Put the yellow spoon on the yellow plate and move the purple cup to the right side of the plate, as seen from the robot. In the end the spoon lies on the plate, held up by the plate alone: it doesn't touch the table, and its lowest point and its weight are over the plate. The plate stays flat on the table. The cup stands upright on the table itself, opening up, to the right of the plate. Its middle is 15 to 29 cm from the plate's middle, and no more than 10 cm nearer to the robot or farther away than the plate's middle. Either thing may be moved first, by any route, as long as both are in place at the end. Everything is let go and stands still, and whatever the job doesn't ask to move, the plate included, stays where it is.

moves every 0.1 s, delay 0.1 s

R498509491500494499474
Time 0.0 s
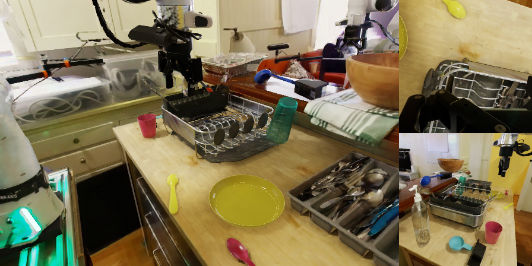C525 R484547413494599510429489569088e380449364

R496517483499489499474
R494527473499483498477
R494532466498479497487
R495525471498483496500
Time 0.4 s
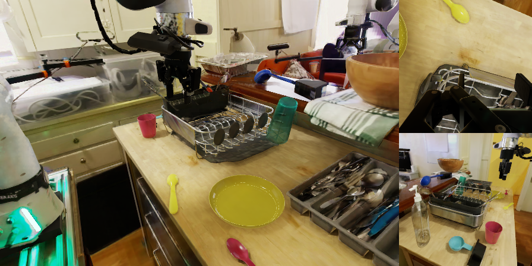C525 R483552410493599509422489561064e380449364

R495526471498482496500
R494527470498480495500
R495521475499483496500
R494524473499482496500
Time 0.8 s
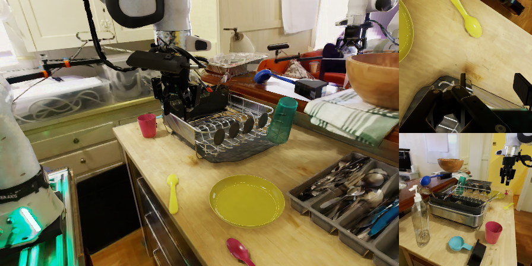C525 R481561402493600506412491547062e380449363

R494526471499480495500
R496520475499483495500
R495525473499482496500
R495528472498480496500
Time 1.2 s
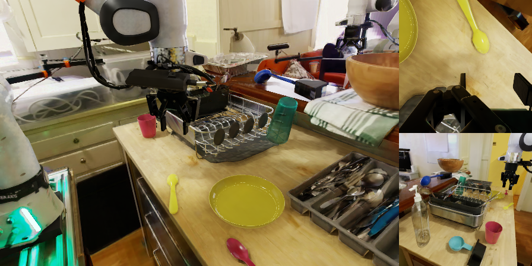C525 R479568396494600504405493531062e381449362

R496522477498484496500
R497525477498484496500
R498525478498484496500
R499525477498483496500
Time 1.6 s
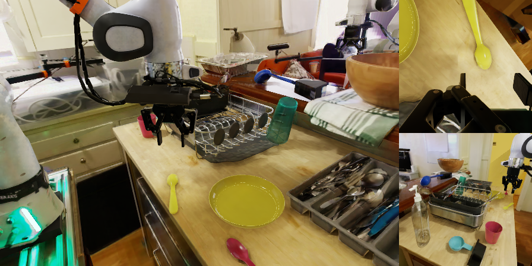C525 R477575390496600503401496515062e381449361

R500519481498488497500
R501517484499489498500
R502514486499490498500
R502514486499491497500
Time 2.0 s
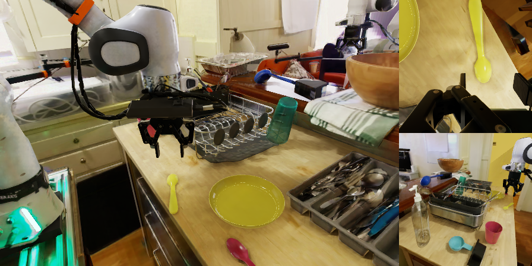C525 R476581386497600502400497503062e383449361

R502513487498492497500
R501512488498493498500
R501511488498493498500
R502510488499493498500
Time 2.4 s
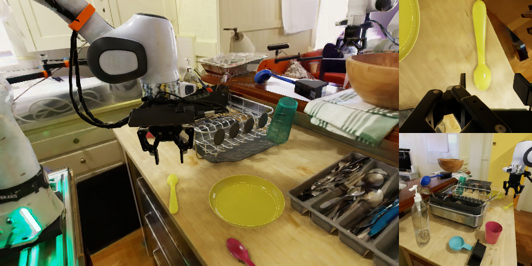C525 R476585384498600501400498496062e384449362

R503510488499494498500
R503508489499495498500
R503505491499496498500
R503503493499497498500
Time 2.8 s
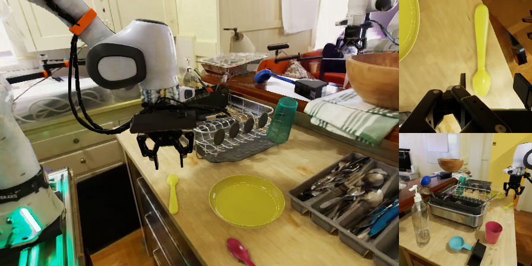C525 R476587383499600501400499492062e386449362

R503501494
R503501494
R503501494
R502501495
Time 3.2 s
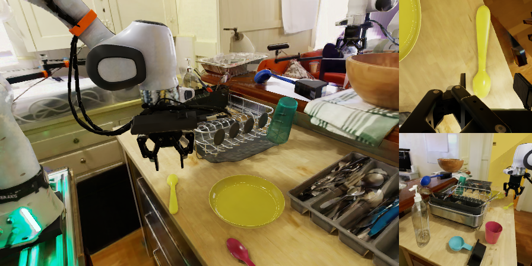C525 R476588382499600501400499490062e386449362

R501501496
R500500497
R500500499
hold
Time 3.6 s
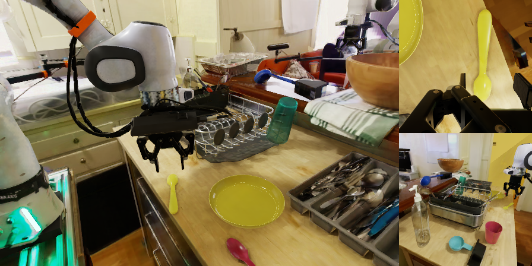C525 R476588381500600500401500489062e386449362

hold
hold
R499509500500499500471
R499518500500498500471
R498528500500498501473
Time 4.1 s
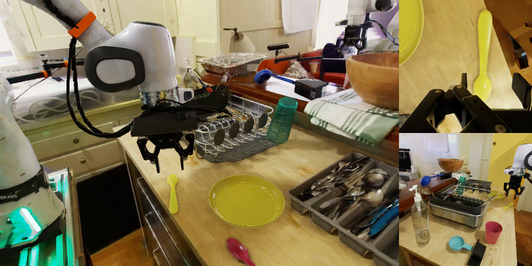C525 R476588381501600500401501489054e387449362

R499533500500499501484
R500530502500500501494
R501527505
R501522506
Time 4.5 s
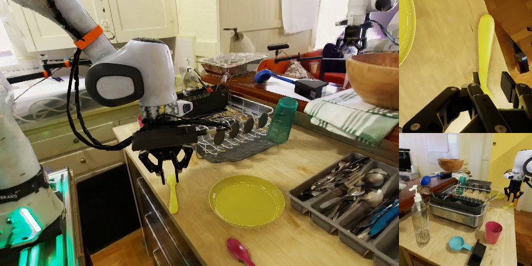C525 R476596379501600499401501487033e393449366

R501519507
R501515506
R501513506
R502509506
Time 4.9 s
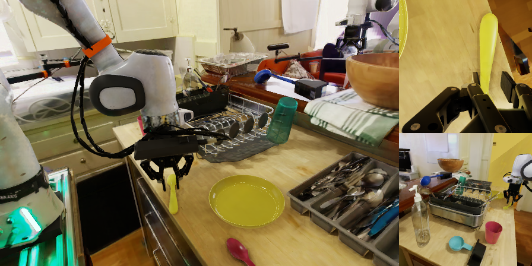C525 R475602380501600499401501486033e399450370

R502509506
R502509506
R502508506
R502508506
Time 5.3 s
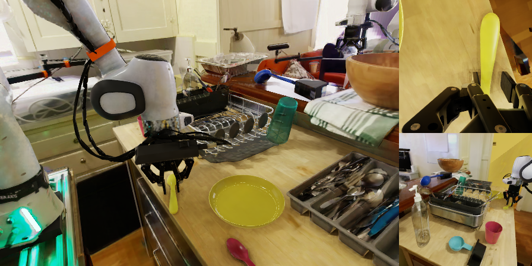C525 R475604379501600499401501486033e402451371

R502505506
R502503506
R503501506
R503501507
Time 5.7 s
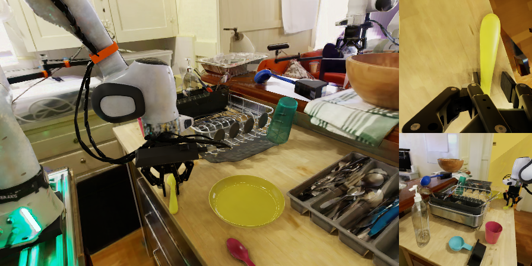C525 R475606379501600499401500486033e403451373

R503500507
R503500506
R503500503
R502500500
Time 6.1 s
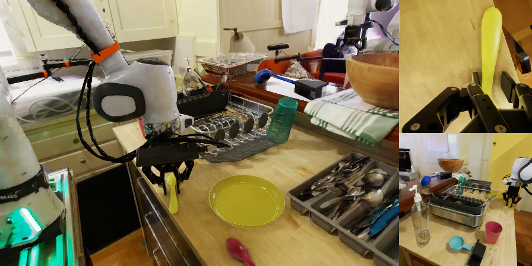C525 R476606381501600500401501487033e403451373

hold
hold
hold
hold
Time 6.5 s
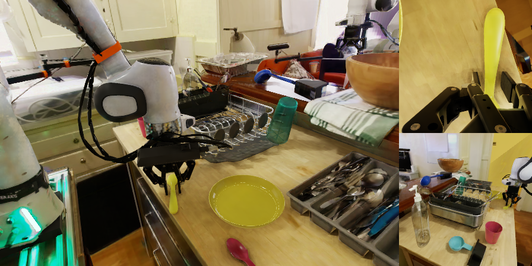C525 R476606381501600500401501487033e404451374

hold
R499500501500500501467
R499500501500500501467
R499501501500500501470
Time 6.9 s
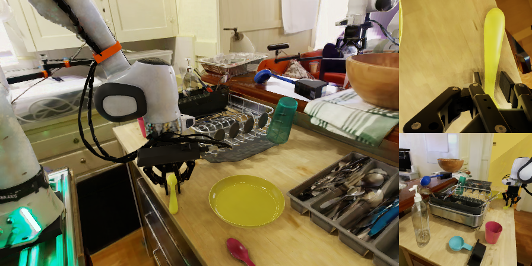C525 R476606381501600500401501487025e404451374

R498501500500500501480
R498501500500500501487
R498501500500500501487
R498493500500500501487
R498485500
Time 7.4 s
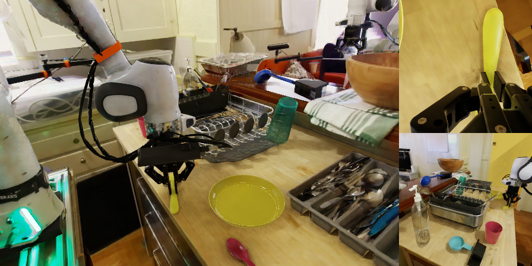C525 R476606381500600500401500487014e403451373

R499466500
R500446500
R500450500
R499461498501502497490
